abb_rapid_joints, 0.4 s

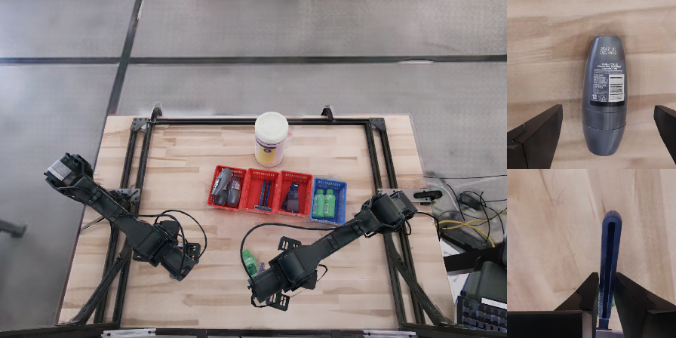R joints 30 129 114 -72 3 -135, -213 -62 94, 2 8 -100, -96 27 0, 10. L joints -37 89 56 -58 1 -124, -158 262 73, 0 0 -100, -6 -100 0, 64. Camera -302 3 1050, 41 1 -91, 0 -100 -1
T_ROB_R: MoveAbsJ [29.7,129.2,113.9,-71.7,2.5,-134.9], vmax, fine, tool0;
T_ROB_R: g_MoveTo 9.7;
T_ROB_L: MoveAbsJ [-37.1,89.1,56.5,-57.6,0.6,-123.5], vmax, fine, tool0;
T_ROB_L: g_MoveTo 63.7;

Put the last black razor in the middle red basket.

T_ROB_R: MoveAbsJ [26.6,129.3,114.4,-72.4,2.1,-131.0], vmax, fine, tool0;
T_ROB_R: g_MoveTo 0.0;
T_ROB_L: g_MoveTo 64.0;
